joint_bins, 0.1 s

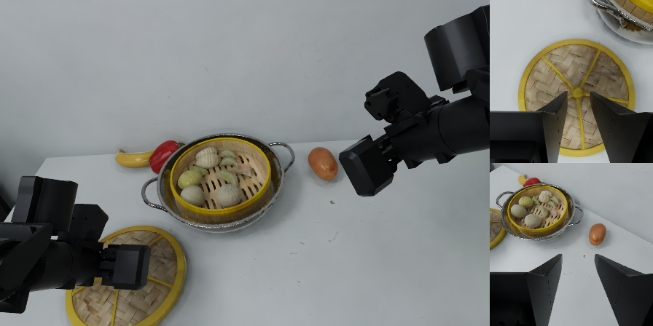R joints 13 82 69 -37 -13 -15, 367 -165 222, 56 38 -74, 55 -83 0, 40. L joints -7 74 38 -25 0 0, 291 259 80, 47 -6 -88, -13 -99 0, 27. Camera 35 3 549, 71 3 -70, -3 -100 -8

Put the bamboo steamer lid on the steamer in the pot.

128 128 128 128 128 128 120 128 129 127 130 128 128 82
